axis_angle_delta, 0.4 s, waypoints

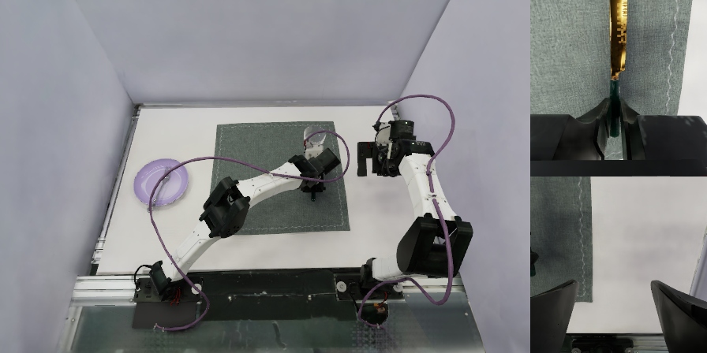R 329 -344 160, 49 1 -87, 2 -100 0, 91. L 328 -163 44, 47 -22 -85, -9 -98 20, 13. Camera -161 15 957, 51 -1 -86, -1 -100 0

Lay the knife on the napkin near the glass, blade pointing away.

right position: 0.0 0.0 0.0; rotation: 0.98 0.20 -0.09 0.1
left position: 0.3 0.1 -2.2; rotation: 0.30 -0.39 0.87 2.3; gripper: 0.0
